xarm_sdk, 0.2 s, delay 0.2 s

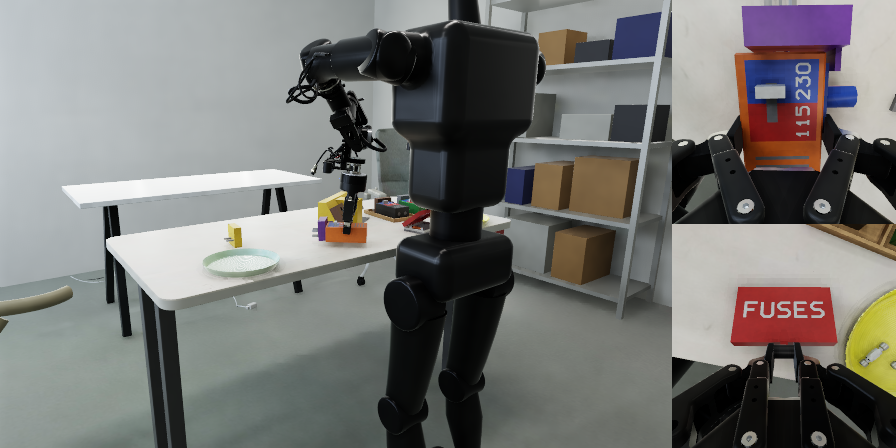R 272 -213 91, 9 2 -100, 24 -97 0, 22. L 301 94 44, 8 8 -99, 74 -67 0, 69. Camera -728 878 369, 79 -57 -23, -59 -81 0
right.set_servo_cartesian([272.5, -212.7, 91.0, 179.8, -5.0, 13.7])
right.set_gripper_position(216)
left.set_servo_cartesian([301.3, 93.9, 44.2, 179.7, -6.1, 47.6])
left.set_gripper_position(662)

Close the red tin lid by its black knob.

right.set_servo_cartesian([243.1, -221.3, 50.1, 179.8, -7.5, 13.4])
right.set_gripper_position(0)
left.set_servo_cartesian([297.6, 91.6, 30.8, 179.8, -6.2, 48.6])
left.set_gripper_position(273)
